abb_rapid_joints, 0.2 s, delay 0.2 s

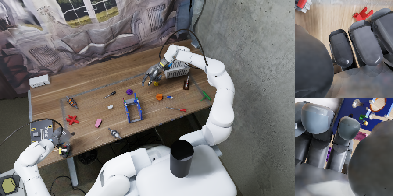R joints 32 -43 -108 -61 50 1 61, 544 -110 198, -74 48 -48, -61 -14 78, 95, tips -64 -112 231, -66 -225 230, -8 -128 156, 13 -124 144, 20 -139 139. L joints 89 56 -44 -100 73 -66 -6, 372 483 119, 19 38 -90, 83 -55 -5, 75, tips -65 132 228, -65 220 225, -16 144 139, 0 148 130, 17 150 127. Camera -195 170 1238, 52 -19 -83, -34 -94 0
T_ROB_R: MoveAbsJ [32.4,-42.9,-108.4,-61.2,49.7,1.2,60.7], vmax, fine, tool0;
T_ROB_R: g_MoveTo 95.0;
T_ROB_R: Set_thumb [-64.0,-112.3,230.8];
T_ROB_R: Set_index [-65.6,-224.7,229.8];
T_ROB_R: Set_middle [-8.1,-128.0,156.0];
T_ROB_R: Set_ring [12.7,-124.2,144.1];
T_ROB_R: Set_little [20.2,-139.3,139.1];
T_ROB_L: MoveAbsJ [89.0,56.4,-43.6,-99.9,73.1,-66.3,-5.8], vmax, fine, tool0;
T_ROB_L: g_MoveTo 75.1;
T_ROB_L: Set_thumb [-65.2,131.6,227.5];
T_ROB_L: Set_index [-65.0,219.8,225.4];
T_ROB_L: Set_middle [-16.4,143.7,138.7];
T_ROB_L: Set_ring [0.4,147.9,129.8];
T_ROB_L: Set_little [17.3,150.3,126.6];

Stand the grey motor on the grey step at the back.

T_ROB_L: MoveAbsJ [96.0,57.2,-46.9,-100.2,80.0,-62.8,4.5], vmax, fine, tool0;
T_ROB_L: g_MoveTo 75.8;
